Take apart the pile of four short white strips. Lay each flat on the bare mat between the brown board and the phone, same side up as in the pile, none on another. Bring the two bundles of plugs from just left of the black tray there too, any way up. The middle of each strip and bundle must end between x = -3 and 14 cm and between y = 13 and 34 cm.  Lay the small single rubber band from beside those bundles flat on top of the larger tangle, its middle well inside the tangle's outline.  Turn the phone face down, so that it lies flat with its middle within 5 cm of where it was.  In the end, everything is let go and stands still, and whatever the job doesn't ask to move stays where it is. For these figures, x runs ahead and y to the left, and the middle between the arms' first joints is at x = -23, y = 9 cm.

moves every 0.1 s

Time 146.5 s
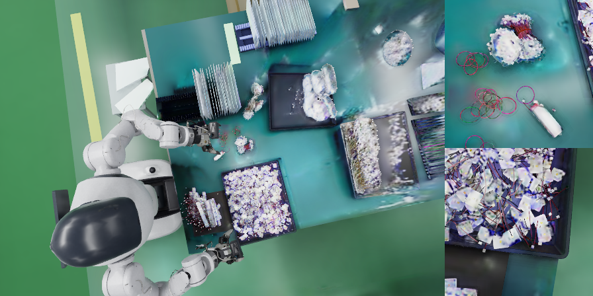C582 R520790180575560526533499406121e428798118 L501778297583555500503496400121e395792324

L501505499499499508490
L501509498499498516490
L504507497499498518483e529437550
L503507499500498518488e526424550
L503508504502498519483
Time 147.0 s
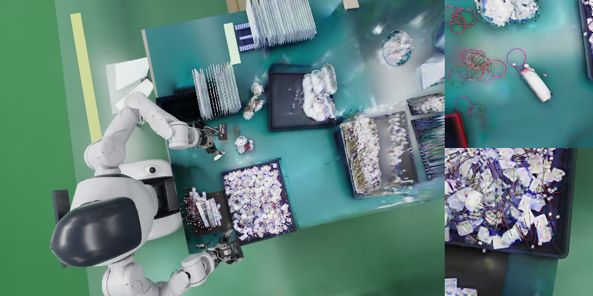C582 R520790180575560526533499406121e428798118 L501784295564577499507493400100e406771338

L503508502501498519488
L504507501501497518483
L504507502501497518488
L503507502500498519483
L503507501500497519489
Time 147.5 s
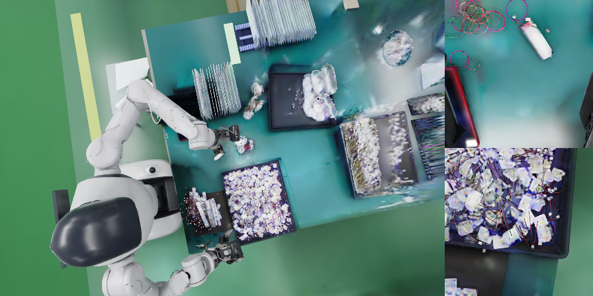C582 R520790180575560526533499406121e428798118 L501789293532595500513495401075e420746340

L504507500500497518483
L504507500500498518488
L504508501500498518483
L503508501500497519489
L503518501501494511493
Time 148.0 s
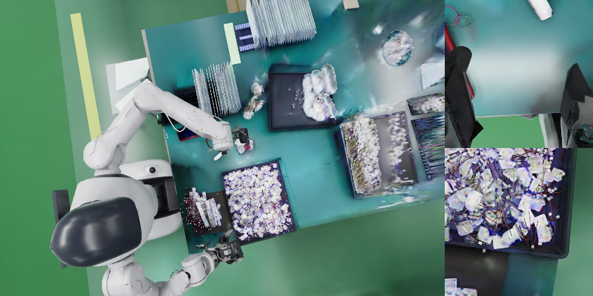C582 R520790180575560526533499406121e428798118 L502794292501600499518498402052e433729332

L504527503502491502500
L500536500501489501500e504507498
L499539498500488502500e505507496
L499530500501491501500
L499531501501489501500
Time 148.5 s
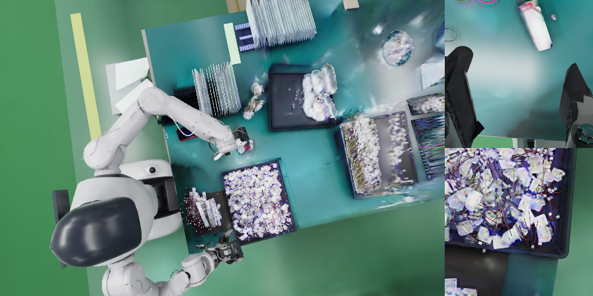C582 R520790180575560526533499406121e428798118 L504809292500600500537500407051e436732329

L499535499500487501500
L499529497500490501500
L499527497500491501500e507495492
L501526497500491500500e510485489
L500524505502492501500
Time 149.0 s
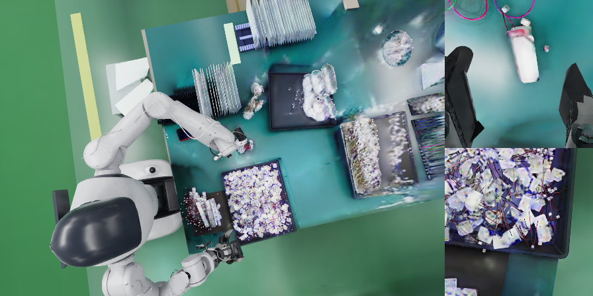C582 R520790180575560526533499406121e428798118 L504824290499600500554500416051e439734326

L500518504502494501500
L500516501501495500500e506498493
L499513501501496500500
L500510502
L500509500500498501500
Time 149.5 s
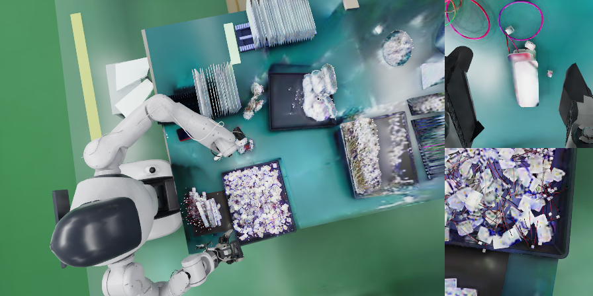C582 R520790180575560526533499406121e428798118 L504831291499600501560501420051e441735324

L500508498
L500507499500498500500e505494494
L499508499e505492493
L500507503502498500500
L501504502
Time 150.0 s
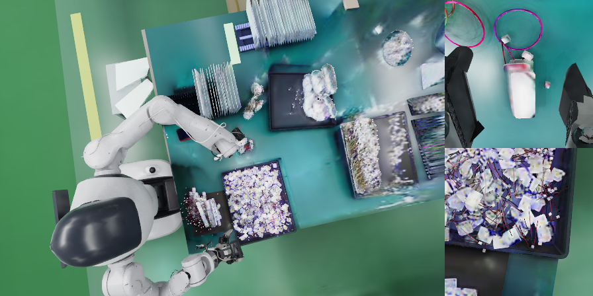C582 R520790180575560526533499406121e428798118 L504834291499600501562502422051e443734322

L500503500
Le502495497
Le502495497
L500499502
hold
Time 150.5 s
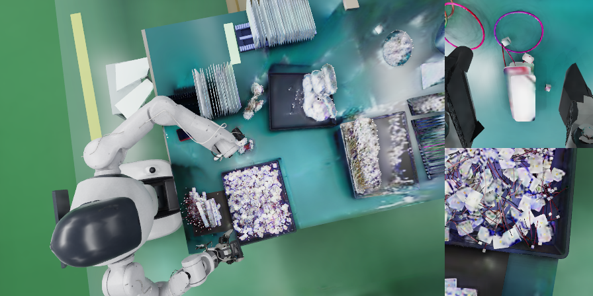C582 R520790180575560526533499406121e428798118 L504835291499600501563502422051e443733321

hold
hold
hold
hold
hold
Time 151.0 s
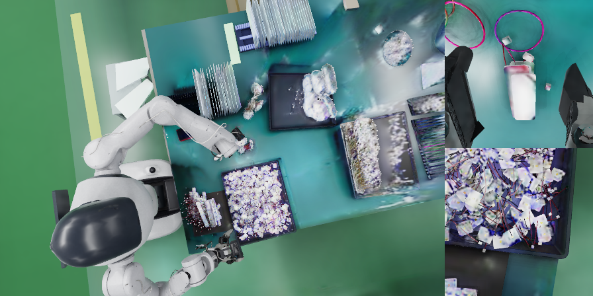C582 R520790180575560526533499406121e428798118 L504834291499600501563502422051e443733321

L494503494
L487506487
L483508484
L485508486e500496499
L488506490e502493497
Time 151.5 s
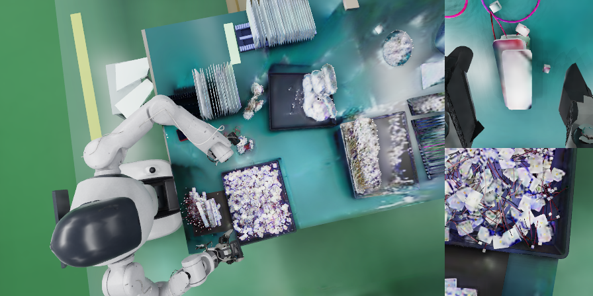C582 R520790180575560526533499406121e428798118 L498837285499600501563501422051e443733322

L491504494
L495502496
L497504498
L498507498e505491492
L497508498e507489489
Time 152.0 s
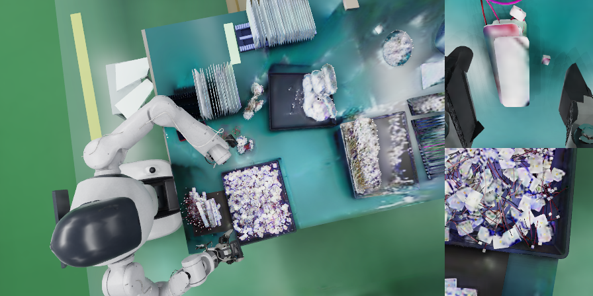C582 R520790180575560526533499406121e428798118 L496839282499600500563501422051e444732320

L499506503
L500505502
L500504500
L499505500e506490489
L499504500e506489490
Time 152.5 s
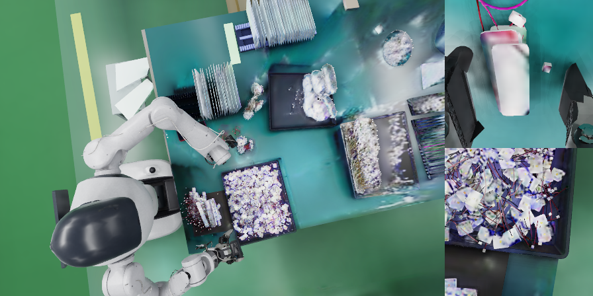C582 R520790180575560526533499406121e428798118 L496842282499600500563501422051e446729317

L500501504
L499501503
L499501502
L499501502
L499501502
L499501502
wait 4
L500501501
L500502501
L500502501
Le503495494
Le503495494
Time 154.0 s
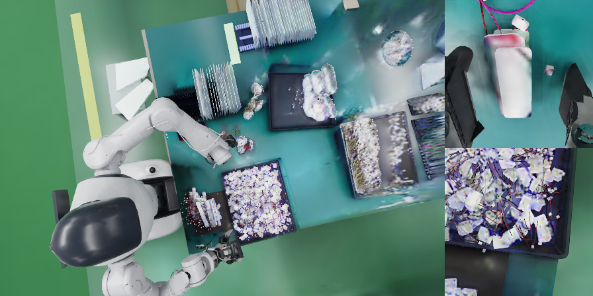C582 R520790180575560526533499406121e428798118 L496842282499600501563501422050e446727315

hold
hold
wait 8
L500496502501499501494
L501490504502498502494
L502490502501498501488
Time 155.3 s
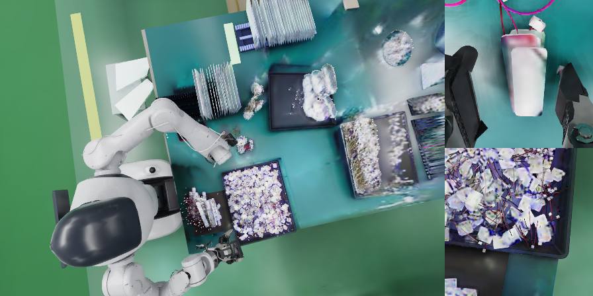C582 R520790180575560526533499406121e428798118 L495841284497600503564505423044e447725314

L505492497499499499489e504485487
L503495496499500500488e505485484
L502496499501501500493
L503498498
L503500497
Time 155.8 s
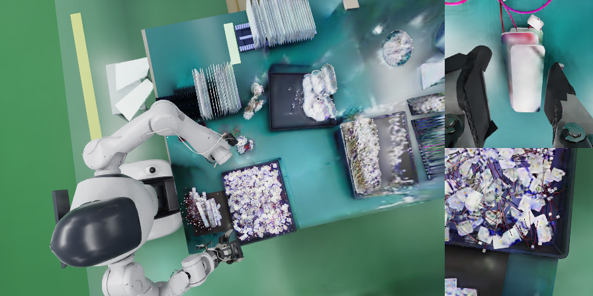C582 R520790180575560526533499406121e428798118 L496840284496600503564505424031e448722310

L503499496e503494491
L502499496e503494491
L502498499501500500494
L501498499500500499494
L501499498499500499488
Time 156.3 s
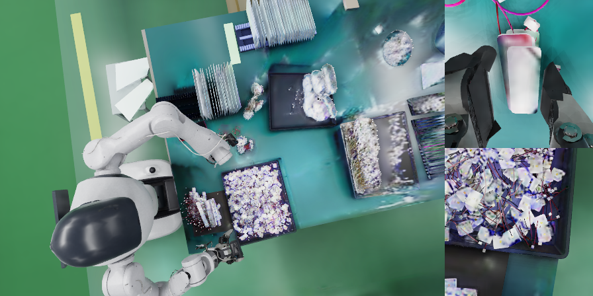C582 R520790180575560526533499406121e428798118 L496840284497600503564504424024e449721308

L501499497499500500488
L501499498500500500488
L501499499500500500490
L500499499500500500494
L500500500500500500494
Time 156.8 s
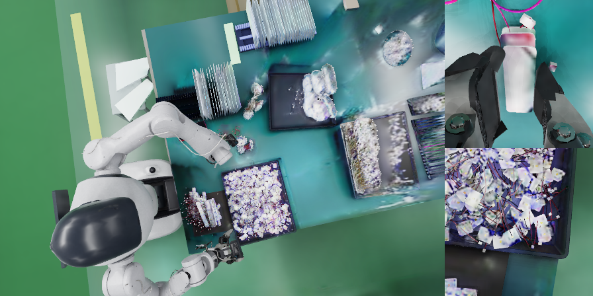C582 R520790180575560526533499406121e428798118 L496840284497600503564504424017e449720308

L500495500500500500494
L500490500500500500504
L500485500
L500483500e497482493
L500489500e499487492
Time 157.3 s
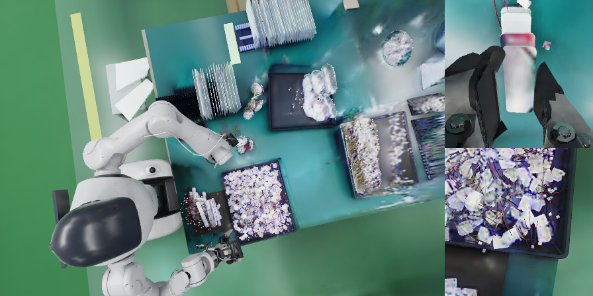C582 R520790180575560526533499406121e428798118 L496834283497600502565503424017e447716307

L500496503
L498501502
hold
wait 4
L491500500
L482501501
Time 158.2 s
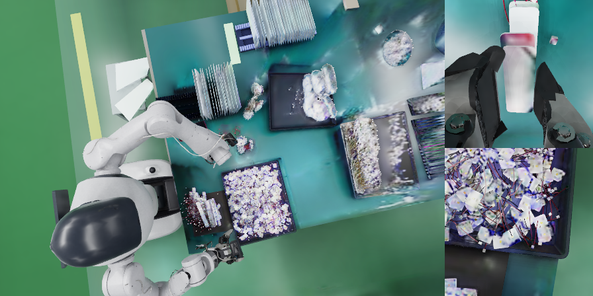C582 R520790180575560526533499406121e428798118 L494834283497600503564504424017e447714307

L472501503
L466501503
L477500502e493489503
L478500502e494489501
L476500504
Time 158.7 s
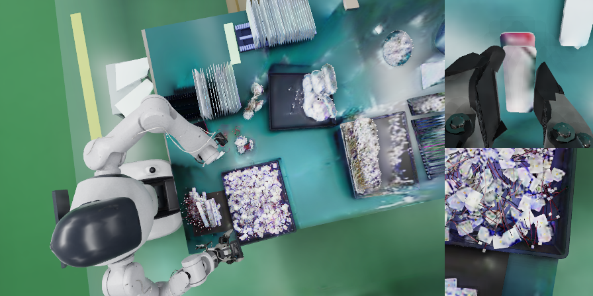C582 R520790180575560526533499406121e428798118 L482834284497600503564504424017e443709311

L473501503
L484500501
L489504501
L491508501
L489509502
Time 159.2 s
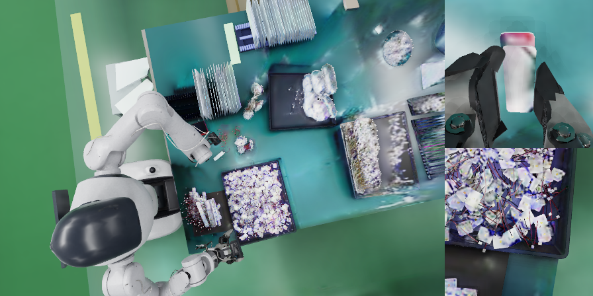C582 R520790180575560526533499406121e428798118 L473836285497600503564504423017e440708314

L490508501
L492506501
L495506500
L497507501
L499508501
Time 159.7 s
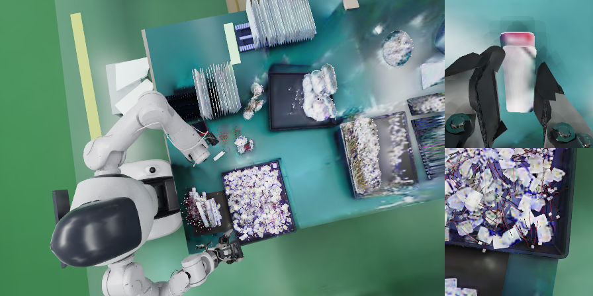C582 R520790180575560526533499406121e428798118 L470839285497600503564504424017e441710315

L500508501
L500506501
L500503501500500500514
L501502501500500500513
L500501501500500500509
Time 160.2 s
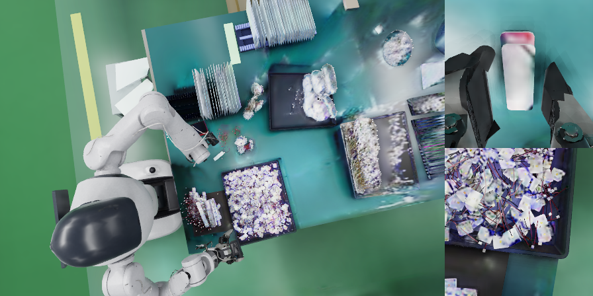C582 R520790180575560526533499406121e428798118 L471841285497600502564504424028e441711315

hold
hold
hold
hold
hold
hold
hold
hold
hold
L500499500
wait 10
L500500500500500500494
L500500500500500500494
L500500500500500500488
L500500500500500500488
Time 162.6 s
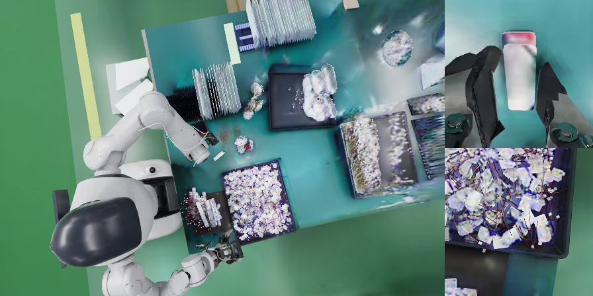C582 R520790180575560526533499406121e428798118 L470841286497600503564504424021e441711315

L500500500500500500489
L500500500500500500491
L500500500500500500494
L500500500500500500494
L500491500500500500504
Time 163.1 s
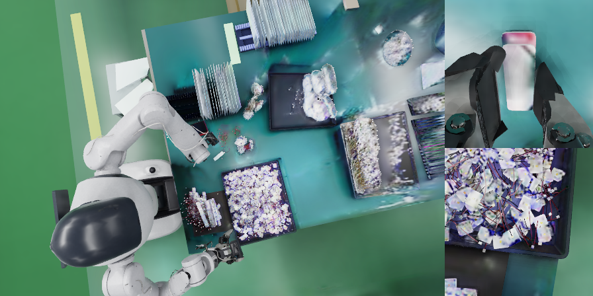C582 R520790180575560526533499406121e428798118 L470840286497600503564504424016e441711315

L500483500
L502487499
L501495499
hold
hold
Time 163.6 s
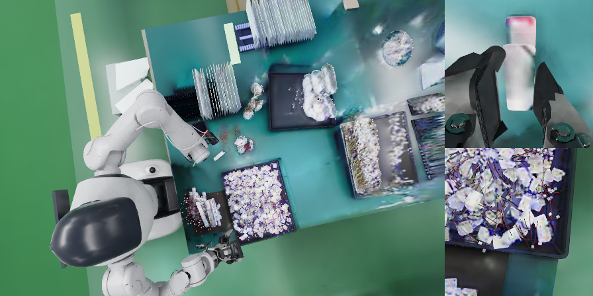C582 R520790180575560526533499406121e428798118 L470836286497600503564504424016e440708315

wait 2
L502500491
L504500483
L504501486
L502503489
L502505489
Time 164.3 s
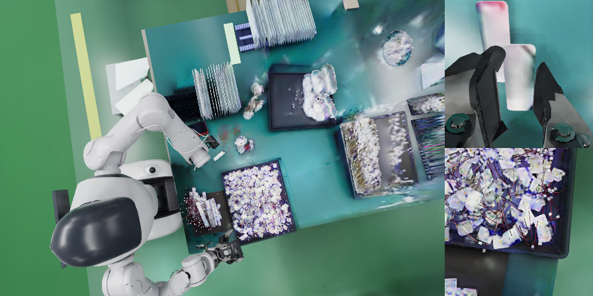C582 R520790180575560526533499406121e428798118 L471836280497600503565504424016e442709312

L503505487
L503504490
L502503492
L501505495e505501491
L500507497e505502492
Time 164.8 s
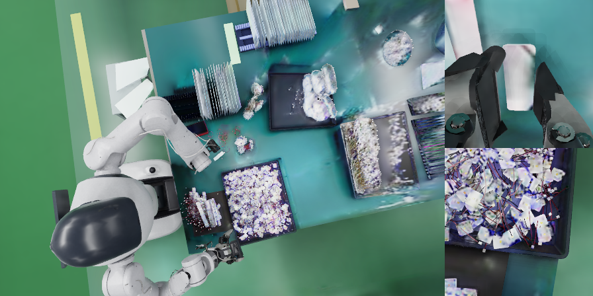C582 R520790180575560526533499406121e428798118 L472838276497600502564504424016e444710309

L500508501
L500509501
L500506500
L500503500501500500514
L501502500500500500513
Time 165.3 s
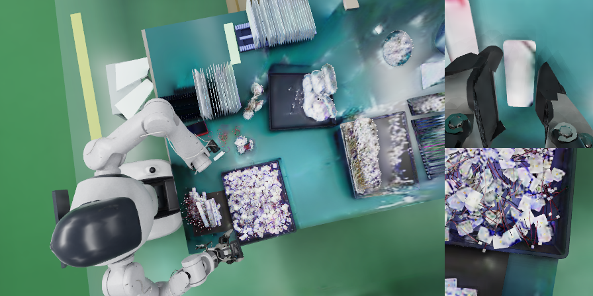C582 R520790180575560526533499406121e428798118 L472840276497600503565504424023e445711308

L500502500500500500509
hold
hold
hold
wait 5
L501491501
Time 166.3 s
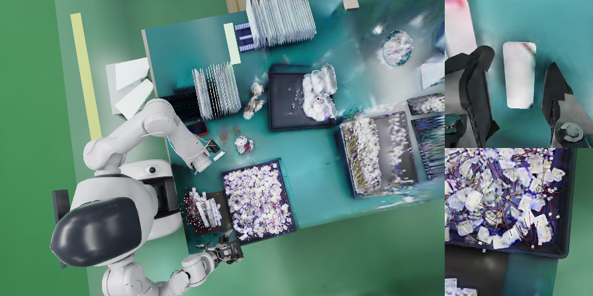C582 R520790180575560526533499406121e428798118 L472840276497600503565504424028e445711308

L503483501
L515481505
L525484508
L534490511
L535495511
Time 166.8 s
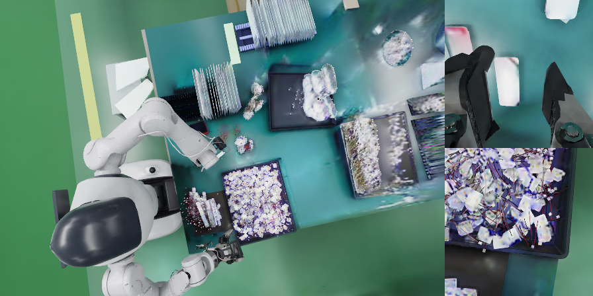C582 R520790180575560526533499406121e428798118 L482834279497600502565504424028e444709308

L529499510
L523502509
L519503508
L516503507e506504490
L513502506e505502490
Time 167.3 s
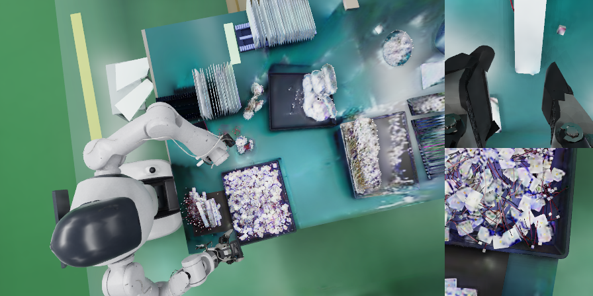C582 R520790180575560526533499406121e428798118 L493835283497600502565504424028e447712304

L508501505
L504504503
L502506502
L502507502
L502506501
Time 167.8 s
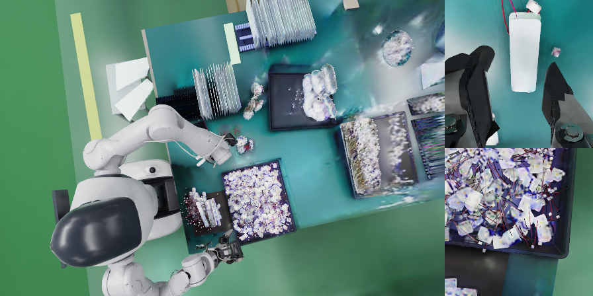C582 R520790180575560526533499406121e428798118 L495837284497600503565504424028e449714303

L502506501
L502507501
L501504501
Le502499495
Le501498495
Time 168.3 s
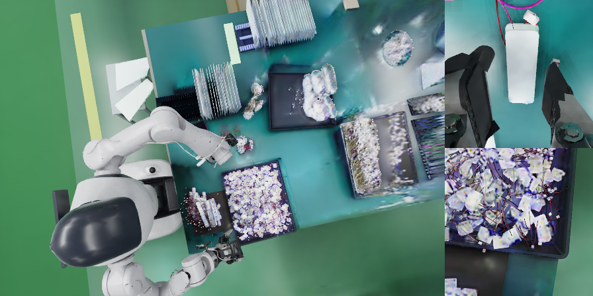C582 R520790180575560526533499406121e428798118 L496839284497600502565504424028e450716302

L501499501
L501499501
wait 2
L501501499
L501504498
L500505498
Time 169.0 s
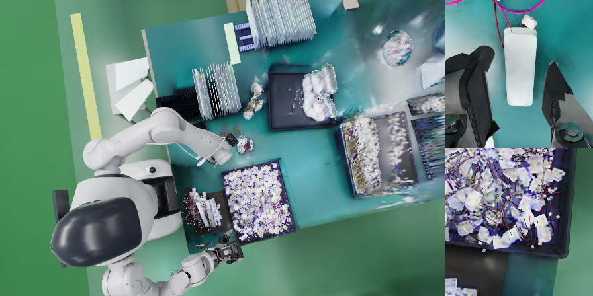C582 R520790180575560526533499406121e428798118 L496839284497600503565504424028e450716301

L499505499
L499503499
L499502499
L499502499500501500494
L499502499500501500494
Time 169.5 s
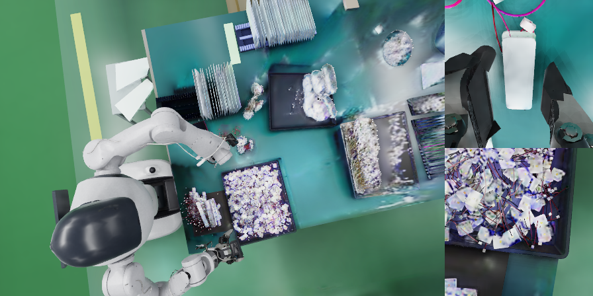C582 R520790180575560526533499406121e428798118 L496840284497600503564504424025e450716301

L498502499500500500488
L499501499500500500488
L499501499500500500489
L500500500500500500491
L500500500500500500492
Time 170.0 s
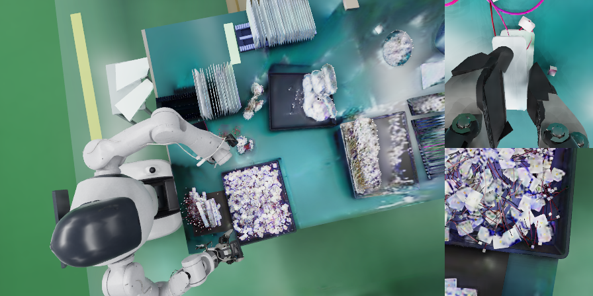C582 R520790180575560526533499406121e428798118 L496840284497600503564504424006e450717301

L500500500500500500495
hold
hold
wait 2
L500495500
L500491500
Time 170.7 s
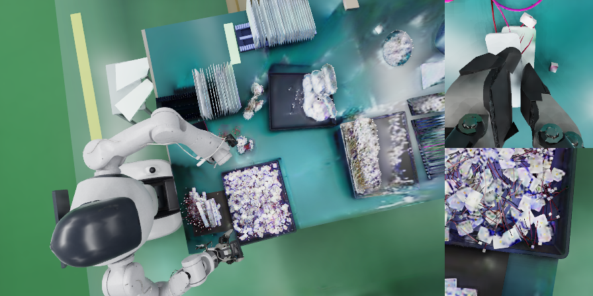C582 R520790180575560526533499406121e428798118 L496840283497600503564504423000e450716301

L501485501
L502481501
L502487501
L502494500
hold
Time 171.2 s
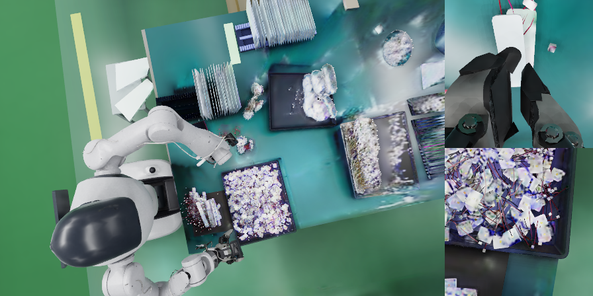C582 R520790180575560526533499406121e428798118 L495835284497600503564504424000e449712302

L501498500
L502498500
L502498500
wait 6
L498503502498496499514
L495505505497492498514
L494508504498495499522
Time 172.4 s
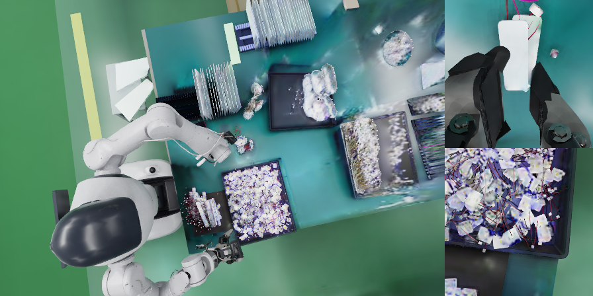C582 R520790180575560526533499406121e428798118 L496835285499600500569501428015e448712304

L496510500499499500514
L498508499500500500508
L498507500
L499507499
L498506499
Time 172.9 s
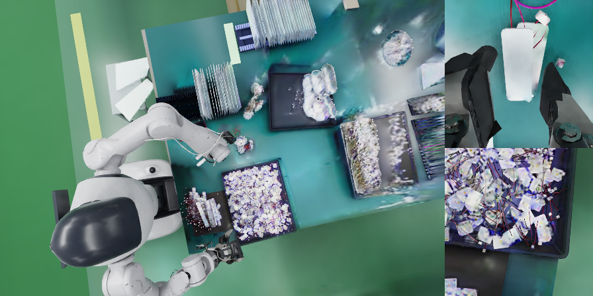C582 R520790180575560526533499406121e428798118 L495838285500600500570500428025e448714305

L499506499
L499507499
L499507499
L498506499
L499504499
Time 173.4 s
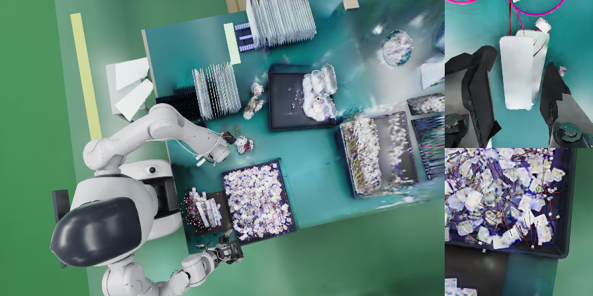C582 R520790180575560526533499406121e428798118 L495840285500600500570500428025e449716304

L499503499
L499502499
L498502499
L498502499
L498501499
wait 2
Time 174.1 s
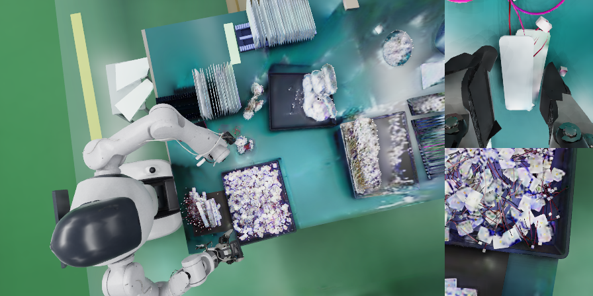C582 R520790180575560526533499406121e428798118 L495841285500600500570500428025e449716304

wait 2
L500500500500500500494
L500500500500500500494
L500500500500500500488
L500500501500500500489
L500500501500500500491
